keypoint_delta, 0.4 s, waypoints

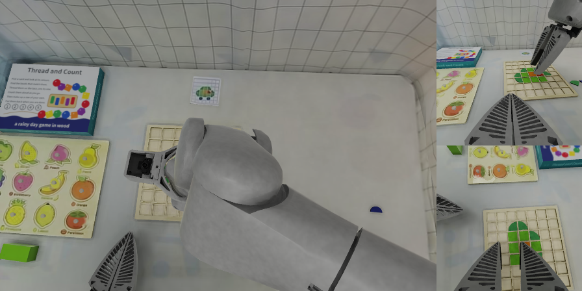R -90 610 70, -25 97 3, 14 0 99, 38. L -185 615 -35, 12 51 85, 99 0 -14, 0. Camera 683, -2 97 24, 100 2 0

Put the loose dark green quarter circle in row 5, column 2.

R500500500500500496501500505 L500496501500499501500499501
